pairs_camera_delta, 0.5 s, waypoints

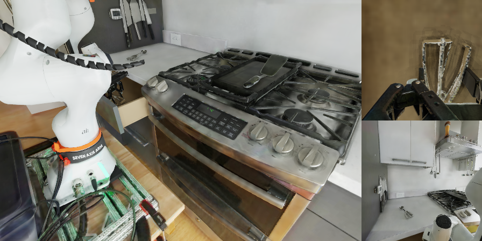R -400 -136 1116, 19 70 68, -70 59 -41, 56. Camera 371, -2 -81 -59

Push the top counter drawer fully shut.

position x=-1 y=-2 z=+0 rotation rx=+0.8 ry=-0.2 rz=+0.2 grip=+16
